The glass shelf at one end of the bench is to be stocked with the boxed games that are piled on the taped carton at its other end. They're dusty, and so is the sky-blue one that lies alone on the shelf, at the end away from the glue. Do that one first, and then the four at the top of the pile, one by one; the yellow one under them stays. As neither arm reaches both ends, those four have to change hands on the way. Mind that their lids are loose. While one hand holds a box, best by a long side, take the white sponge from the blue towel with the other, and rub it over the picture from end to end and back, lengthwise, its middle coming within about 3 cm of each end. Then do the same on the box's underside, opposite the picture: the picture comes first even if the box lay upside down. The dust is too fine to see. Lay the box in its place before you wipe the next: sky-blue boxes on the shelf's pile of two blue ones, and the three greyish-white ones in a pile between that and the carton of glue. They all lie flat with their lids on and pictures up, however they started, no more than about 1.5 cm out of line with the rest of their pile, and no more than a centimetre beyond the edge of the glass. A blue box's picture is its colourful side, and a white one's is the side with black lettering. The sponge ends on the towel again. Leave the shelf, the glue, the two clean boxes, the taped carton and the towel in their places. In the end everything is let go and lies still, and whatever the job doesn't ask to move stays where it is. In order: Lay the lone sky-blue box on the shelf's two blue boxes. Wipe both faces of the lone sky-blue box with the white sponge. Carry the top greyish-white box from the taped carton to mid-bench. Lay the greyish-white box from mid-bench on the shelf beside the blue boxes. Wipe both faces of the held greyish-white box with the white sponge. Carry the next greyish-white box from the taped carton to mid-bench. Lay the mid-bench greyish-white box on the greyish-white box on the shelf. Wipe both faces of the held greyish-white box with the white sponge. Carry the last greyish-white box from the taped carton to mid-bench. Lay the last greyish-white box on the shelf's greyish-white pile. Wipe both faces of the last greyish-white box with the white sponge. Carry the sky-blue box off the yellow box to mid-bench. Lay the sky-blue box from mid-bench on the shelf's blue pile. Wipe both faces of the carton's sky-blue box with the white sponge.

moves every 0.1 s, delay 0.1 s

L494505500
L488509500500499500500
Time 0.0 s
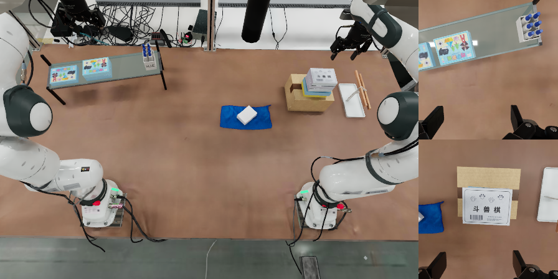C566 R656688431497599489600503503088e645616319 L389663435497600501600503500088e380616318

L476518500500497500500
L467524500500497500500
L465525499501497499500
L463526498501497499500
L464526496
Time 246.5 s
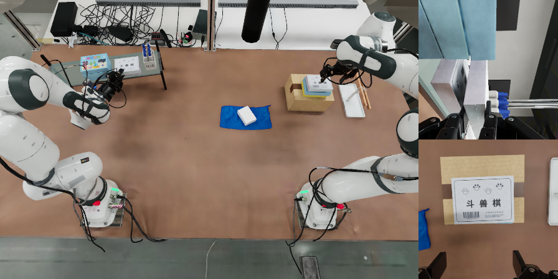C566 R656717423499600500600501497088e650614306 L396731450543500590500400500024e369623336

L500504499
L500504499
L500504499
L500504499
R499501501 L500504499
R498500501 L500503500
R498500502
R498499502
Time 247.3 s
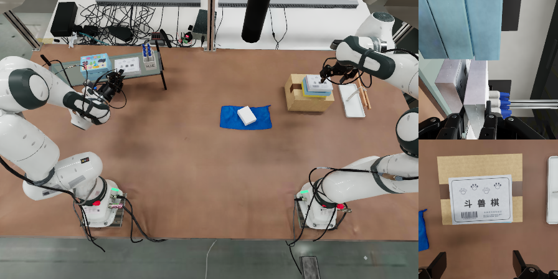C566 R656717423500600500600500496088e650614307 L396732450543501590500400501024e368623337

R498499502
R498499501 L501498499
R498499501 L501498499
R498499501
R498499501
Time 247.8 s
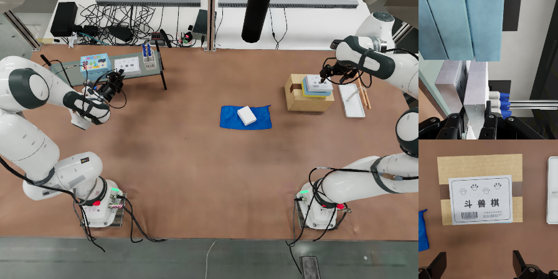C566 R656717423500600500600500496088e650614307 L396732450543500591500400501024e368623337

R498499501
hold
hold
hold
hold
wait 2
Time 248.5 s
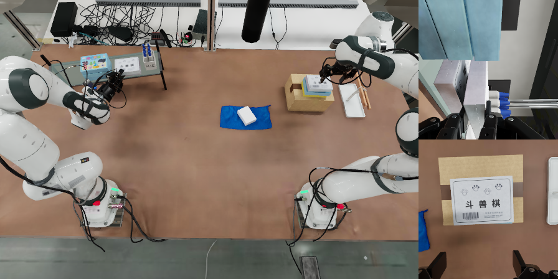C566 R656717423500600500600500496088e650614307 L396732450543500590500400500024e368623337

hold
hold
R501503507500500500466 L499502499
R501505515500499500466 L499503499
R501510529500499500467 L498505499
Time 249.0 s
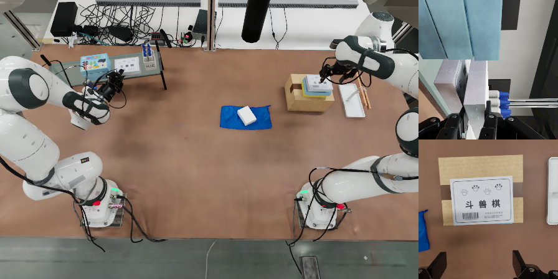C566 R656717423500600500600500496080e649614308 L396732450543500590500400500024e368623337

R501515541500499501483 L498506499
R499517546 L499506500
R501519550499498502500 L499506500
R502520553500498502500 L500506501
R504519555500497502500 L500505501
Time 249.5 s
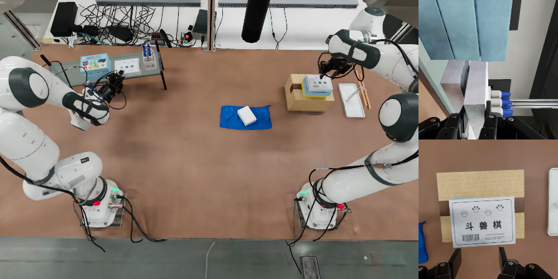C566 R656721435502600500600498495054e644616320 L395734449543500590500400501024e367624338

R504513541500498502500 L500504502
R506514541500498502500 L500503502
R505515541500498503500 L500503502
R504515542500498503500 L500502502
R504523540500498503500 L500502503
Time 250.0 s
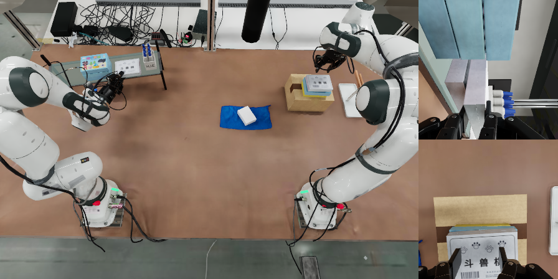C566 R656727450503600500600497496054e638622336 L396735449543500590500400501024e367625339

R502530537500498503500 L500501503
R501533523500498503500 L500501503
R502532511500498503500 L500501503
R502522496501498504500 L500501503
R501512486502498504500 L500501503
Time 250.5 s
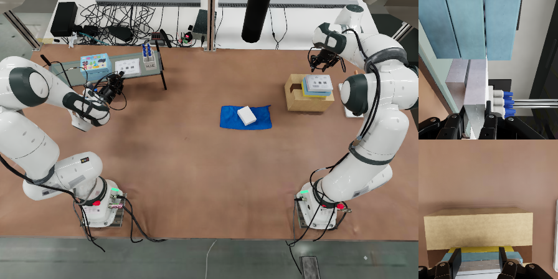C566 R657738459504600498600496497054e635630347 L396735449543500590500400501024e366625339

R500503485502498505500 L500501502
R499499481502498505500
R498495479502498505500
R498494478503499505500
R498494479503498504500
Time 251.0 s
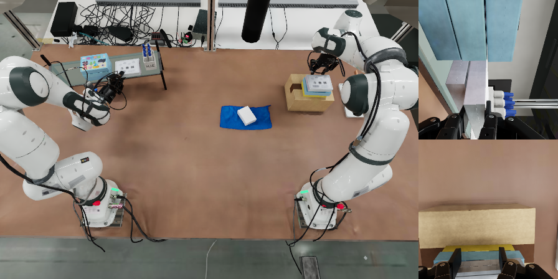C566 R658741455503600497600497497054e635629346 L395735449543500590500400500024e366625340

R497495480503498504500
R497496480502498503500
R498496480502498502500
R500497481501498502500
R500497483501498502500
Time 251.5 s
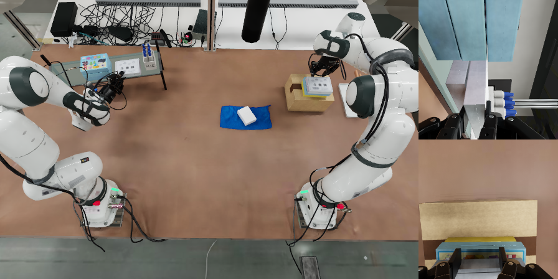C566 R657740452501600498600499497054e636626343 L395735449543500590500400500024e366625340

R501496484
R501496486502498502500
R501496488502498501500
R501496489
R501496490
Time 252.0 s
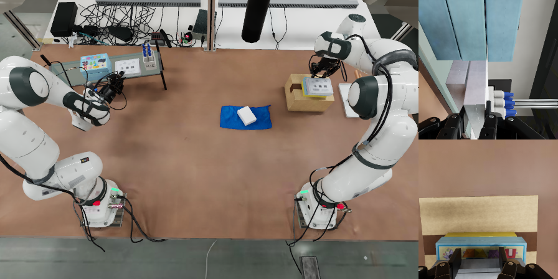C566 R657740450501600498600499497054e636625341 L395735449543500590500400500024e366625340

R501496491
R501496491
R501497492
R501497493
R501498496
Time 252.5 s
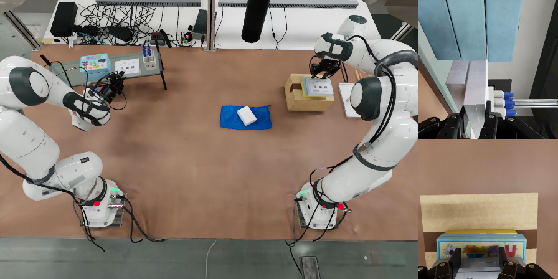C566 R657740448501600499600499497054e637624339 L395735449543500590500400500024e366625340

R501499497
R502499498
R502499498
R502499498
R502499498
R502499498
R502499499
hold
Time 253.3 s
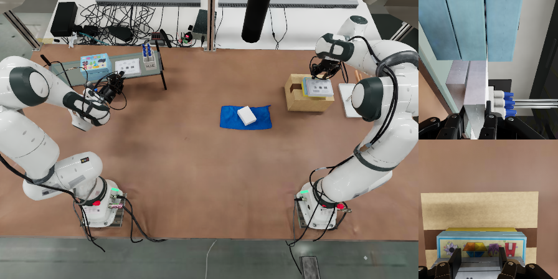C566 R657740447500600500600500498054e637624338 L395735449543500590500400500024e366625340

hold
hold
hold
R499492501501501502513 L500500500500499500540
R499484502501501504513 L500500500500499500540
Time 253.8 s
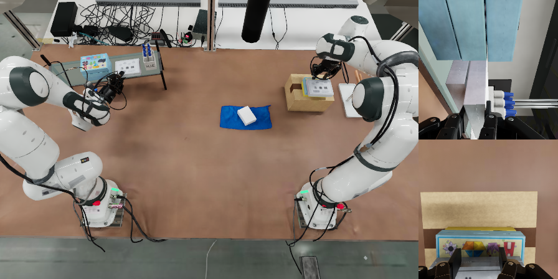C566 R657739447500600500600500499054e638623338 L395735449543500590500400500024e366625340

R499469502503503509513 L500500500500499500540
R499458500504505514500 L500500500500499500540
R498463499504505514500 L500500500500499500540
R500466494505507517500 L500500500500499500531
R499472489506508520500 L500500500500499500518
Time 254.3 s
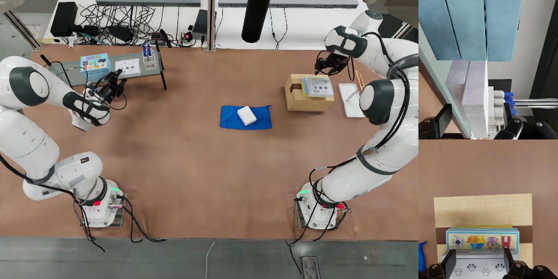C566 R658729448492600505600509495067e641621332 L395735449543500590500400500077e366625340

R499482483507510523500 L500500500500499500505
R501487477508511524500
R501490474509512525500 L501500498
R502492474511513525500 L503500497
R501493475512513524500 L508500492
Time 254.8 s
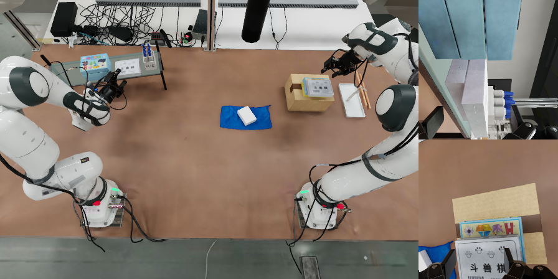C566 R660724441467593517593535485067e647617323 L396735449543500590500400500088e366625340

R502493475512514523500 L512500487
R502492476512514523500 L516500483
R503491476513515522500 L518498480
R505491477513515522500 L518496479
R506491477513516521500 L518494479
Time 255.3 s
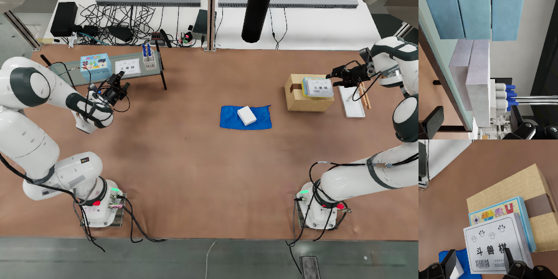C566 R661724431447577535576562478067e652615311 L401737446543500590500400500088e367625340

R506491477514516521500 L514493481
R507490477514517521500 L511493484
R508491478514517521500 L506493489
R508490479514517521500 L502493492
R508491482515517521500 L500494494
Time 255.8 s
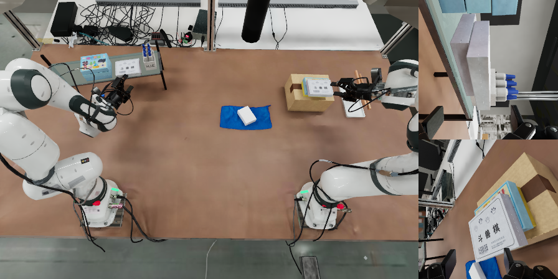C566 R663726421439556556554581476067e656614301 L405737442543501590500400501088e369624338

R509493484515517520500 L500494495
R510498488516517520500 L500494495
R512502491516518520500 L500494496
R514509495515518519500 L500494496
R517518499513517517500 L500494496
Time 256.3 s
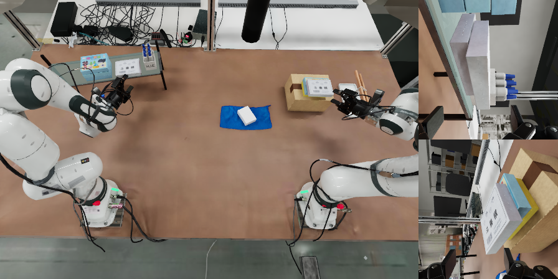C566 R662726413441528575525595485067e659615299 L405736442543501590500400501088e370624338

R519520504509513511500 L500494495
R520524507506511507500 L500494495
R520524510505509505500 L501495495
R519520510505508504500 L501496496
R518518509505508504500 L501496497
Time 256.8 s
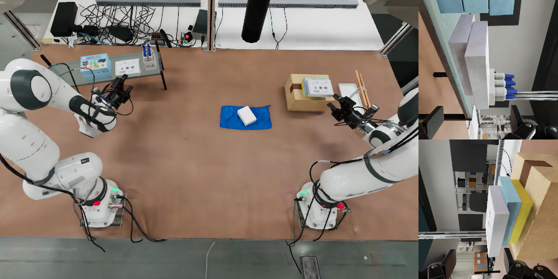C566 R662731411448509585507600494067e657617317 L405736441543500590500400500088e370623338

R517517508504507503500 L501496497
R516512508503506502500 L501496497
R516511508504506502500 L501496497e498498495
R516509508505506502500 L501497497e498498495
R516509508505506502500 L499497497
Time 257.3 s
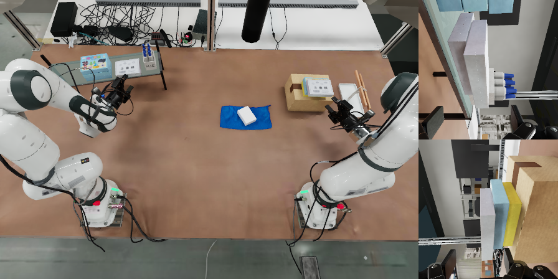C566 R663736411452504588501600497067e655622332 L406736441543500590500400500088e370623337

R515510507503505501500 L496499497
R515508507502504500500 L496499497
R515505508502504499500 L497499498
R515501509503504499500 L497499498
R515500509503504499500 L497499498
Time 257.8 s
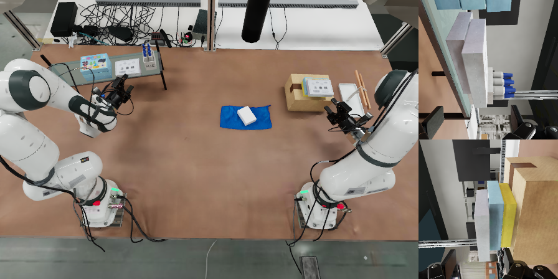C566 R663738411454501589499600498067e655625338 L406735441543500590500400500088e369623337

R515500509503503499500 L497499498
R514501508502503499500 L497499498
R514501508502503499500 L497499498
R514502508502503499500 L498499498
R514502508502503499500 L499499498
R514502508502503499500 L500499498
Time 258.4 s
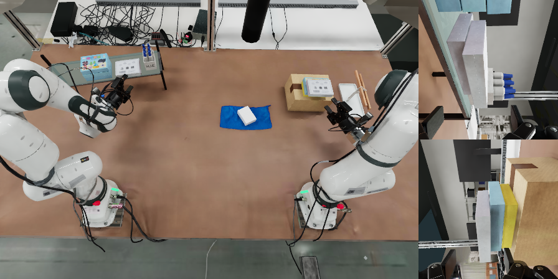C566 R663738411454501589499600498067e655625338 L406735441543500590500400500088e369623337

R514502508502503499500
R514502508502503499500
R513502507502502499500
R509502505
R505502504
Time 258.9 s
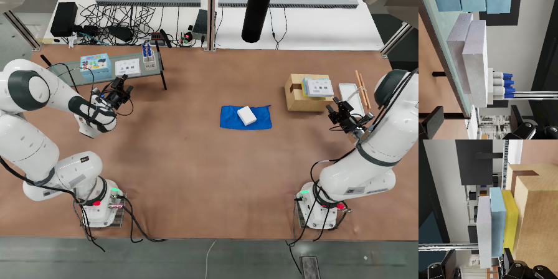C566 R666738412456500590499600500067e656625339 L406735440543500590500400500088e369623337

R502501503
R501500502
R501499502
R501499502
R501499502
R501499502
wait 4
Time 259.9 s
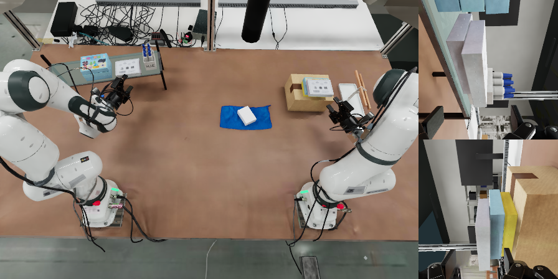C566 R667738413456500590499600500067e656626341 L406735440542500591500400500088e370623336

hold
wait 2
R498501503 L500500501500500500460
R496501507 L499500502500500500460
R491502515 L499500503500500500460
R487503521 L499500504500500500460
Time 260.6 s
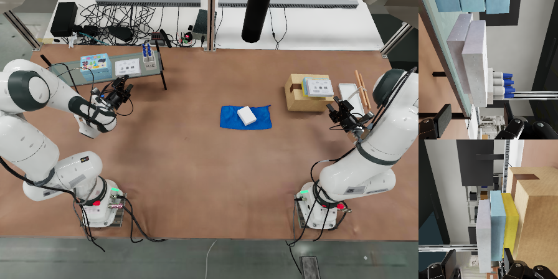C566 R666738414457499590499600501067e655626341 L406735440542500591500400500057e370623336

R487504519 L499500504500500499460
R487505518 L499500505500500499460
R490505516 L499500506500500499464
R492504515 L499501506500500499480
R493503514 L499501506500500499491
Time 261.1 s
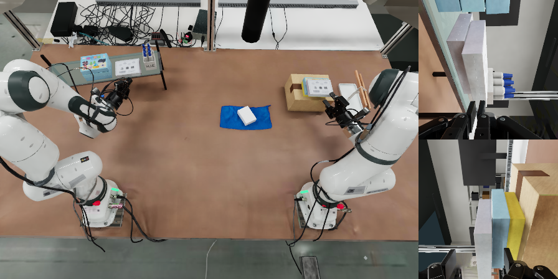C566 R663738421457497590500600503067e653627343 L405735440542500591500400500001e370623336

R494503511497500500500 L499501506
R494503510497500501500 L499502507
R494503510497500501500 L498502508
R494502509497499501500 L498502508
R496503507497499501500 L498503509
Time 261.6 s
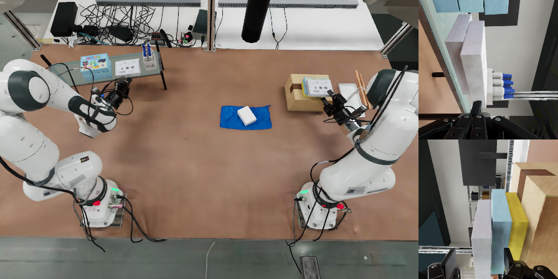C566 R661738424457498590501600503067e652627343 L405735441542500591501400500000e370623336

R497502505497499501500 L498503509
R498503503496500502500 L498504509
R498503502496500502500 L499504508
R498503502497500502500 L499505507
R498502502497500501500 L499505506
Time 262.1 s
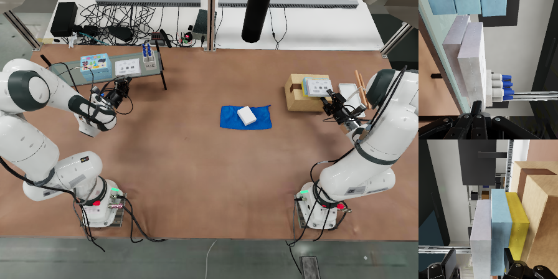C566 R661738425457498590501600503067e652627343 L405734442542500591501400500000e370623336

R498502502497500501500 L499505506
R498502502497499501500 L499505506
R498502502497499501500 L499505506
R497502502497499501500 L499505506
R497502502497499501500 L499505506
R497502502497499501500 L499506505
R497502502497499501500 L500505503
R497502502497499501500 L500504501
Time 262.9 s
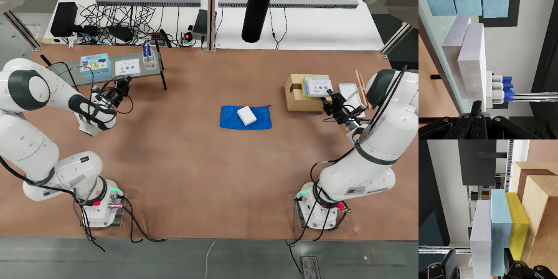C566 R661738425457498590501600503067e652627343 L405735443542500591500400500000e369623337

R498501502497500501500 L500502500
hold
R501497500
R502496499
R503495499
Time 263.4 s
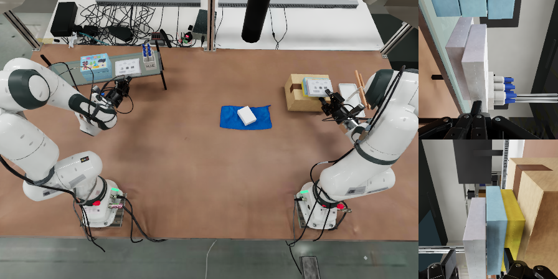C566 R660740426456501590501600500067e651627343 L405736444542500591500400500000e369624338

R503495499
R503495499
R503495499 L502500499
R502495499 L502500499
R501495499 L502500499
R500495499 L502500499
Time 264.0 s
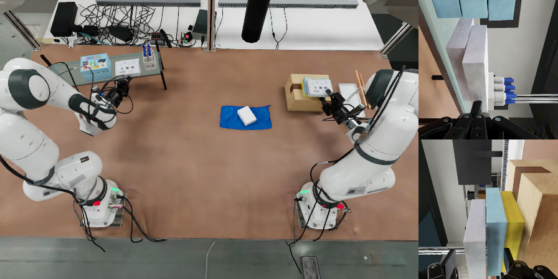C566 R660740426456501590501600499067e651627343 L404736444542500591500400500000e368624338

R499496499 L502500499
R499497498 L502500499
R499499497
R499500497
R499501497
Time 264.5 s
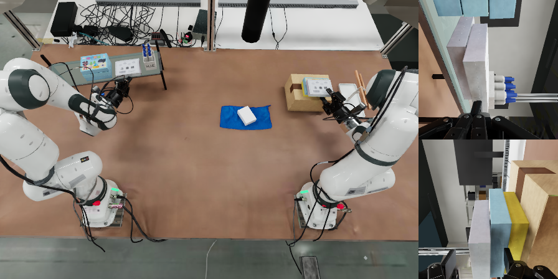C566 R660739426457500590500600500067e651626342 L405736443542500591500400501000e368624338

R499501498
R499501498
R499501498501500501460 L500499502
R499501498501500501460 L499499504
R499501498501500501460 L498499508
R499501498501500501460 L498499512
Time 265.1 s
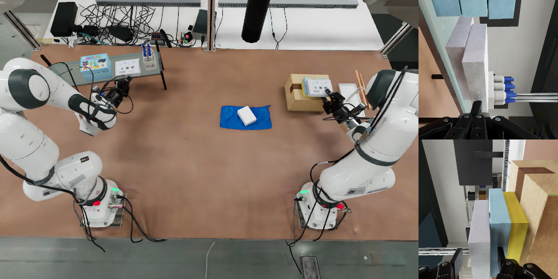C566 R660739426457500590500600500043e651626342 L405735444542500591500400500000e368624338

R499501498501500500465 L497500514
R499500498501500500472 L498501515
R500500499501500500475 L498503513
R500500499501500500475 L498504512
R500500499501500500475 L498504512
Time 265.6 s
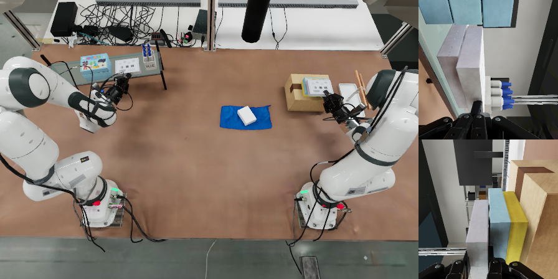C566 R660739426457500590500600500025e651626342 L404734448542498591499400498000e367625340

L498504512
L499503509
L500503508
L500503507
L500503506
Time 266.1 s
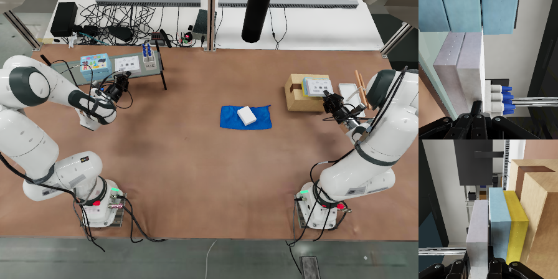C566 R660738425457500590499600500025e651626342 L403734451542498591499400498000e366626341

L500504504
R501502500 L501504503
R501502499 L501504502
R501502499 L501504502
R500503499 L501503502
R500503500 L501503502
R500503500 L501503502
R500502500 L501503502
R500502500 L501503502
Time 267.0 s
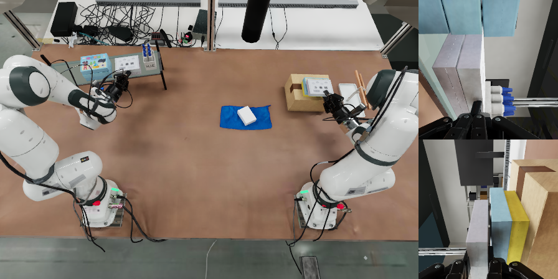C566 R660738425457499590499600500025e651626342 L403734452542498591499400499000e366626342

R500502500 L501502501
R500502500
R500502500
R500502500
R500502500
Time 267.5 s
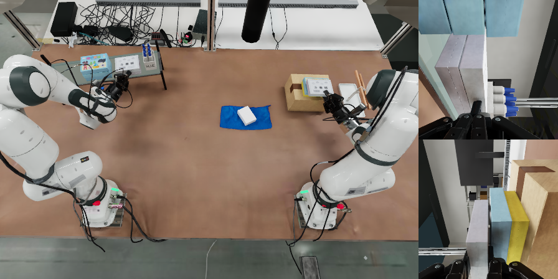C566 R660738425457499590499600500025e651626342 L403735452542500591499400500000e366626342

hold
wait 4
R500495501 L501496494
R501489500 L503493488
R495478498500498500490 L512487478500503501500
R490468497500496500490 L521481468500505501500
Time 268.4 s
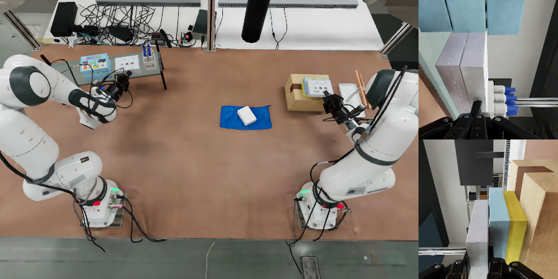C566 R660739425457499590500600501025e651626342 L404735452543500590499400500000e367626341

R489467496499496500490 L521479468500505501500
R477467494499494501490 L530479470500509501500
R466470492499492502490 L537481475501512501500
R456474489498490502490 L543484478500514501500
R449481489498488502490 L546488482500515501500
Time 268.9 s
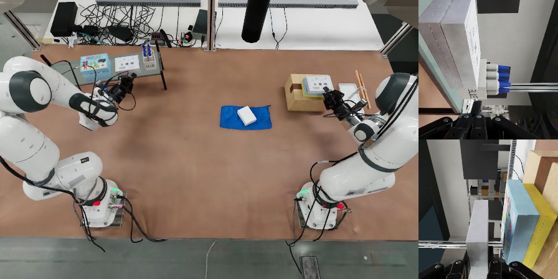C566 R655731426452499588502600502025e652621333 L414731445552500586499400501000e371622336

R446486489497486502490 L547491484500516501500
R443489489497485502490 L547492486500517500500
R456492491497488501490 L535493491500513500500
R456493490497488501490 L534493492500513500500
R455493489497488501490 L536494491501514501500
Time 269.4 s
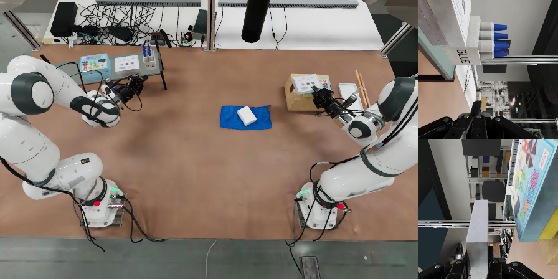C566 R638728424440498580501600503025e650619328 L430728439567500574500400501000e374621335

R449492488497486501490 L541495490501516500500
R458492490497488501490 L533497492500512500500
R457492489497487501490 L533498491500512500500
R456492489497487500490 L535500489500514500500
R451491488497485500490 L539499487500516499500
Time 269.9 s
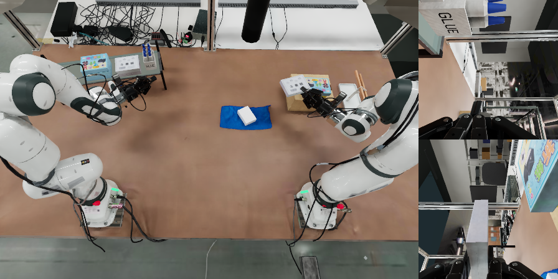C566 R623727422430498571500600503025e648619328 L442726435579501562501400500000e375621335

R459492491497487500490 L531500492500513499500
R458492490497486500490 L530501491500513499500
R457492490497485499490 L531501489500514499500
R453493488497484499490 L534500486499516499500
R461494490497487499490 L528500489500512499500
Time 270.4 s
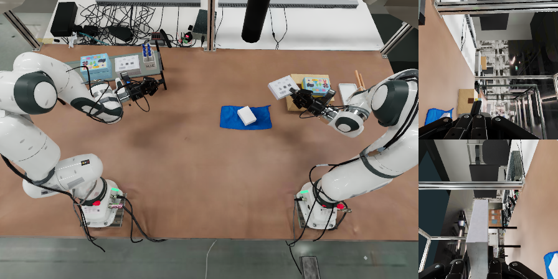C566 R608726419420498560499600503025e645619328 L453725430589501546501400500000e376622337

R460494489497486499490 L528499488500513499500
R458495488497485499490 L529499486500514499500
R453495486497483498490 L531498483500516499500
R461497489497485498490 L525498487500513498500
R460498488497484498490 L524498486500513498500
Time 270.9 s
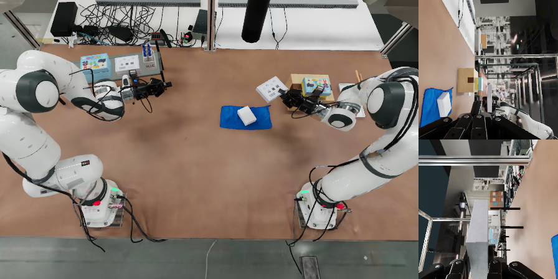C566 R592724415412497547498600503025e642619329 L463724424595502530502400500000e376624339

R459500487496484498490 L524498484499514497500
R455501486496482498490 L526496481499516497500
R463503488496485497490 L522495485500513497500
R461504488497484497490 L522494484500514496500
R460504487497483497490 L521494482500515496500
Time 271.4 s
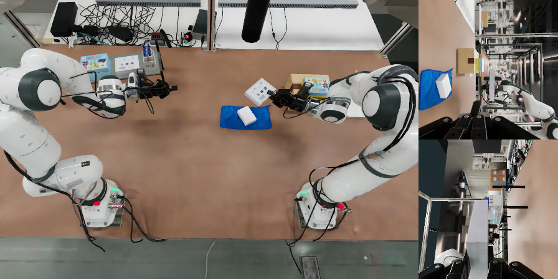C566 R578722411405497531497600503025e639619330 L470724418599504514504400500000e377625342

R455503485497481497490 L523493479500517496500
R464503488497484498490 L518494485499513496500
R463503487497483498490 L518493484499514495500
R462502485497482498490 L517493481499516495500
R458502483497480498490 L518492478499518495500
